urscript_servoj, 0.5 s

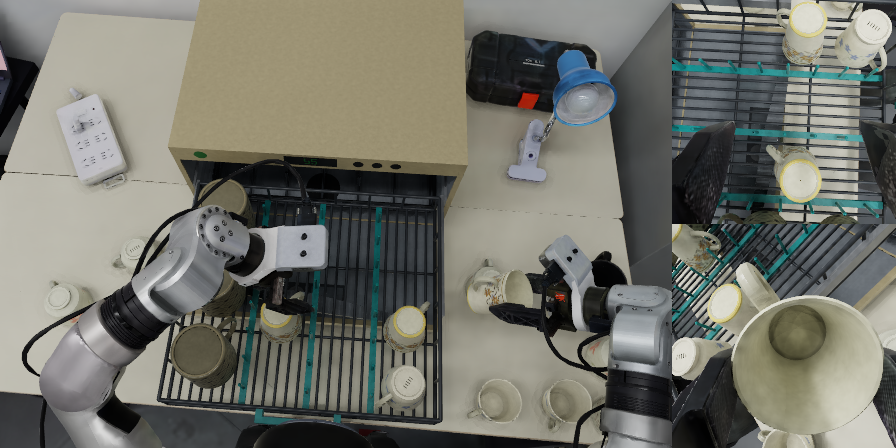R joints -89 -88 71 29 62 41 85, 307 -242 218, 25 74 -63, 72 -58 -39, 65. L joints -129 60 -84 9 -66 51 -70, 289 31 284, 1 -60 -80, -100 -4 2, 69. Camera 78 -20 958, 40 3 -92, 7 -100 0
servoj([-1.5500, -1.5425, 1.2449, 0.5118, 1.0754, 0.7213, 1.4750]) # right
rq_move(55) # right
servoj([-2.2452, 1.0518, -1.4697, 0.1649, -1.1442, 0.8938, -1.2262]) # left
rq_move(40) # left

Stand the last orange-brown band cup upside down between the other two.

servoj([-1.4805, -1.5332, 1.1157, 0.5979, 1.4393, 0.7453, 1.4820]) # right
rq_move(103) # right
servoj([-2.1661, 0.9351, -1.2572, 0.3997, -1.3973, 0.7839, -1.0835]) # left
rq_move(39) # left
